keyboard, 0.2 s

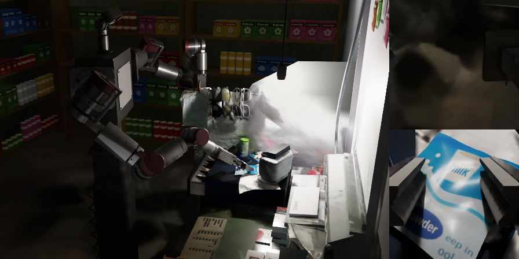R 231 805 1725, 74 56 38, 45 1 -89, 42. L 44 705 2240, 2 100 -3, -11 -2 -99, 82. Camera 832, 0 34 94, 100 0 0

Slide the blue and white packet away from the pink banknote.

R> d2 r2 s3 q3 x1
